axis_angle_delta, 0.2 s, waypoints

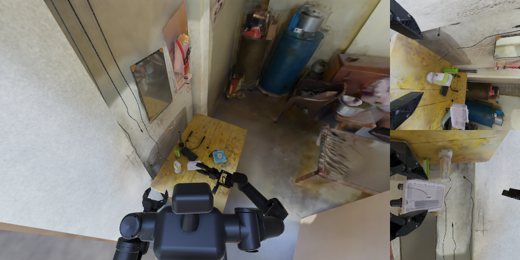R 412 -8 186, 38 93 2, 0 -2 100, 69. L 256 238 167, 94 -11 -31, -11 -99 0, 108. Camera -79 -29 1221, 62 4 -78, 4 -100 -1

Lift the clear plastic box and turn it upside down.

right position: -3.0 -1.1 5.0; rotation: -0.08 -0.99 -0.11 34.8; gripper: 5.8
